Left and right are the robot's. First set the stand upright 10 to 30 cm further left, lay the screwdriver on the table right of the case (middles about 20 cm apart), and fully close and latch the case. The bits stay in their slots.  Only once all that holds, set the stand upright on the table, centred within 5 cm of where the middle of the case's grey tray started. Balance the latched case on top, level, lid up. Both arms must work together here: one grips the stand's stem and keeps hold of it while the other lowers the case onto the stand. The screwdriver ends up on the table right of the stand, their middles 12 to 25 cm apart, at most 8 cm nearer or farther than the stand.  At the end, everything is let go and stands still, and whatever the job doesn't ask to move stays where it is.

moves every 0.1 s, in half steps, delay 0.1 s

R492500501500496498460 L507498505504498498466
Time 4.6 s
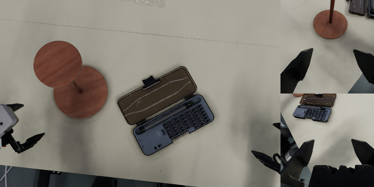C577 R573688271438565544567515573084e582655209 L436690281559567545563496422084e426657216

R482500502501490494460 L513494508507494495466
R460502505501478488460 L530488518514488486480
R444502507502470482475 L542480529522484481500
R432504506501462478488 L552476534527480475500
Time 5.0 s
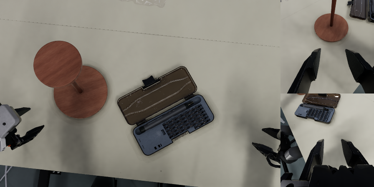C577 R568687272437567539561511579034e582655210 L439690283559562552567498426051e428660215

R426506505499460476500e508480531 L557472537529478474500
R426508505499460476500e505480540 L557472537527478477500
R426512503497460478500 L557472535527480477500
R426516501497460478500 L552480528524484479500
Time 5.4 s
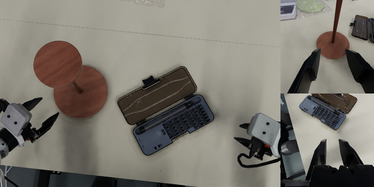C577 R556687275439575525540502591027e583652217 L448686290558543569577500436051e433668213

R430516502499462474500 L545482523520488481500
R430520501497462474500 L534486516513494488500
R430522501497462476500 L527488511509496493500
R432522500497462474500 L519494504505500495500
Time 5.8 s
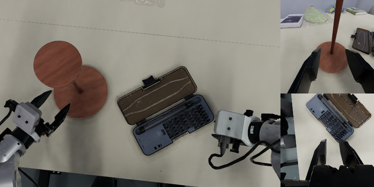C577 R542688277445583512517496598027e582652227 L454684294555530578582499443051e438673213

R434524500499460474500 L514496500
R436524502499460474500 L512496501
R436524502499462474500 L510498501
R438524505501462472500e450482573 L510498499
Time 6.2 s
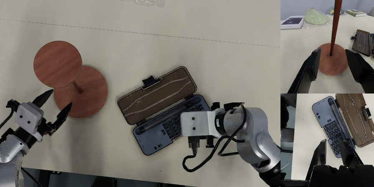C577 R529690277455589500491496599027e576653240 L455683294554528579583499444051e439673213

R442524507501464474500e448476569 L508498499
R464520504500476480500 L506498499
R468520502498480484500
R469514508502480486500
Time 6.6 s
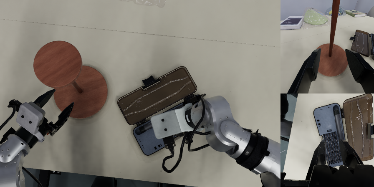C577 R520693278468594492471498596027e567650251 L456683294555528579582499443051e439674213

R463510511502478486500
R477506509503486490500e471478526
R481504508503488492500e474476521
R482504504501488494500
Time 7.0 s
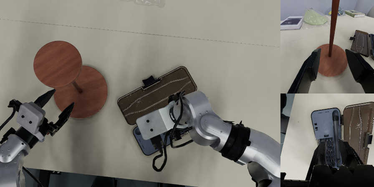C577 R515695279476596490460499592027e561649256 L456683294555527579582498443051e439674213

R478504503501488494500
R481502506503490494500
R483500506503492494500
R485500508503492494500
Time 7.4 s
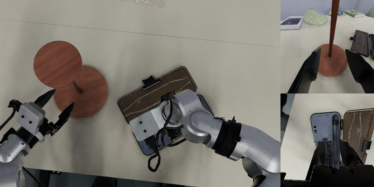C577 R512696279479597488455501589027e558647258 L456683294555527579582498443051e439674213

R485498510503490494500e477480513
R489496509503492496500e485480510
R492498503
R494498501
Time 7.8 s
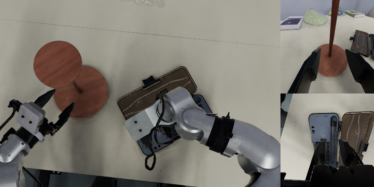C577 R510696280483598488451502587027e555645260 L456683294555527579582498443051e439674213

R494496503
R494496503
R494496503
R497496504
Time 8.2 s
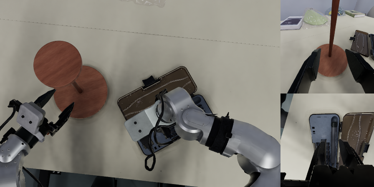C577 R510697280483598488451502587027e555645260 L456683294555527579582498443051e439674213

R496496502
hold
hold
hold
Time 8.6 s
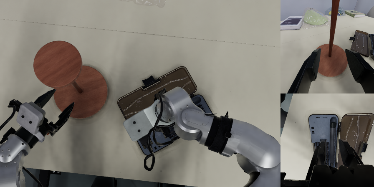C577 R510696280483598488450502587027e555645260 L456683294555527579582498443051e439674213

hold
R500506502 L503500506
R500512504 L505500511
R503526506502502500500 L515500522
R503538506 L518502530
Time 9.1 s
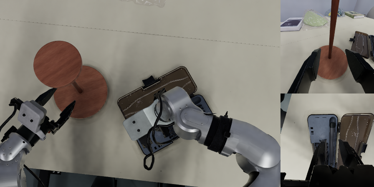C577 R509697281483598488451501587027e555645260 L457682296556526579582499442051e439674214

R505530505 L513504523
R502522504 L511508521
R504520502 L509508521
R504520502 L511506523
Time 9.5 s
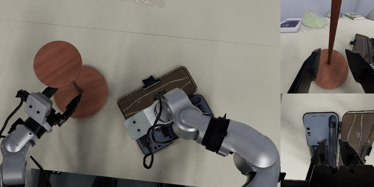C577 R509702281482598489451501587027e554648260 L461682300557525579582497442051e439675219

R502516500 L506508515
R502512500 L504506514
R502510500 L504506514
R502510500 L506504515
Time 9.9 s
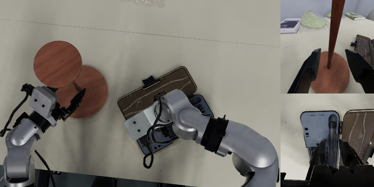C577 R509704281482598489451501587027e554649260 L463682303557526578582497442051e440676222

R502510500 L504504514
R502510498500500500473 L501504512
R502510498500500500473 L501504510
R502510498500500500486 L499504506498498504460
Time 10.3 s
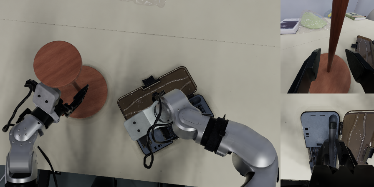C577 R509704281482598489450501587015e554649260 L464682305557526578581497442051e440676224

R504510500500500500486 L497504504498498504460
R504510498500500500486 L496502502498500504464
R504510498 L498502502500500504483
R504510498 L498502500500500502489
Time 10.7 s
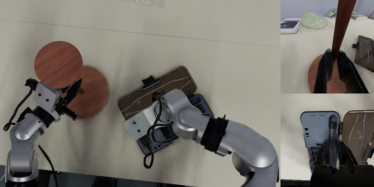C577 R509704281482598489450501587016e554649260 L464683306555527579582498443011e440676224

R504510500 L498502502500500502489
R504510500 L498502500498500502489
R504510500
R504510498
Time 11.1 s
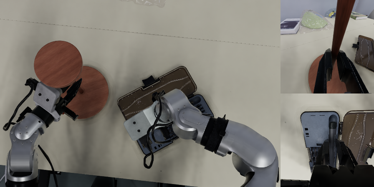C577 R509704281482598489450501587016e554649260 L464683306555527579582498443011e440676225

R504510498
R504510498
R504510500
R504510500
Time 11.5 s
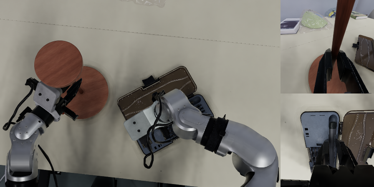C577 R509704281482598489450501587016e554649260 L464683306555527579582498443011e440676225

R504510500
R504510498
R504506498 L496488500
R504502498 L492476501500498500490
R509500505500514498490 L468472506502490498490
R511500511500526498490 L447470510504482498490
R516500516500538500490 L429472515508478497490
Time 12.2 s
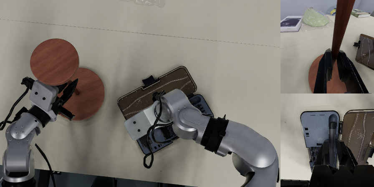C577 R510703282482598490453501588016e554649260 L460682306552530580584498446011e439675225

R518500518500544500490 L421480516506476499490
R518502516500546500490 L417484516506476497490
R518502518500546500490 L417482516508478499490
R516502512498534500490 L417484516508478499490
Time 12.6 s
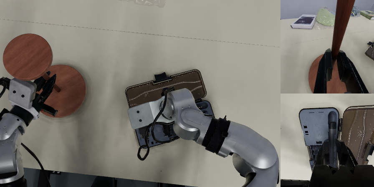C577 R513703285481598495476500597016e554649259 L447681308540531586591497459011e437674225

R511500509498524500490 L420482518508478501490
R506488503500512500490 L426486517508480501490
R504474502500506502490 L433492516508482503490
R520456496500504502490 L455502512508488503490
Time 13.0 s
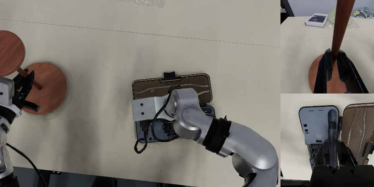C577 R514703286481598497490501599016e555649259 L434682310529531590596496471011e436672226

R535444492 L473508507508494503490
R555460485500516500490 L487510506506498501490
R560478481500528502490 L494512503
R564492480498536502490 L498510500
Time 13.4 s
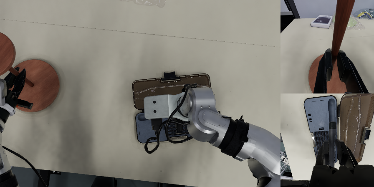C577 R523695285481598499497500600016e562645256 L429683311526528593596499474011e437673227

R568496482500538502490 L500508500
R569496484502538502490 L500508500500500498539
R571496483502538502490 L502508498498500498539
R569496486502538502490 L502500500502500500530
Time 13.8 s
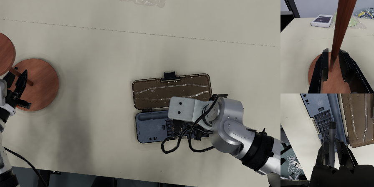C577 R536695281481598502521502598016e571646249 L429684311525529592597498474030e437673227

R571496487502540502490 L502496502502500500510
R571496487502540502490 L499494492
R571494487502540502490 L496494484
R573494487502538500490 L489492463
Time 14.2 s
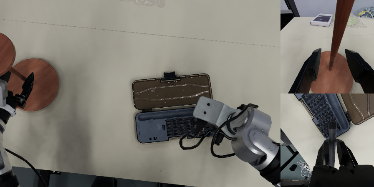C577 R549695278482598506545502589016e577646241 L429685310525529592597499474049e437673225

R573496487504538500490 L487492445
R569508490504536500490 L504490437
R565520490504534500490 L521484439506500499500
R548532496502520500490 L547484454504506502500
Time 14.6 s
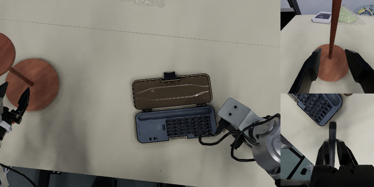C577 R561697275485598510564502577016e581647234 L428685300525530592597498475049e437673217

R530538500502508500490 L563488468502510502500
R517538504 L576494477497518504475
R512536503 L580502478493524505475
R510524501 L582506478489526507487
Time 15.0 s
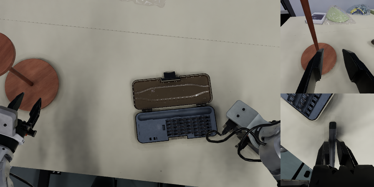C577 R565703275484598512568503573016e581650230 L438684294530531590595501468032e440674210

R510518497 L580506476489528507500
R509512495 L582506476489528509500
R509508495 L580508476489528509500
R507506495500502496520 L579510474487528510500
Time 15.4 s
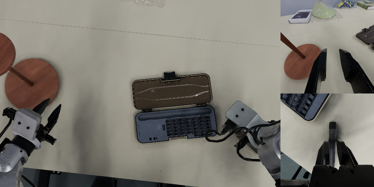C577 R565705275484598512568502573016e581652230 L452684290543538582588504453025e439672209

R507506495500502496520 L577512474487528510500
R507504493500500498515 L577514474487526508500
R507504495 L580514476487526508500
R504486500 L580518478487528508500
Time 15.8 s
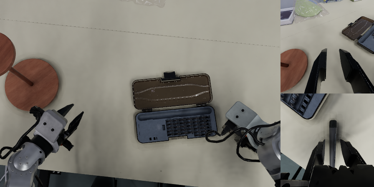C577 R566706275485598512569502573034e581652230 L466685287553545572579506438025e437671211

R504470502 L580522480485528508500
R495462507507506507540 L578526480485528508500
R486464514512510517540 L578528478485528510500e492496553
R479470523520514528536 L578530476485528510500e497496559
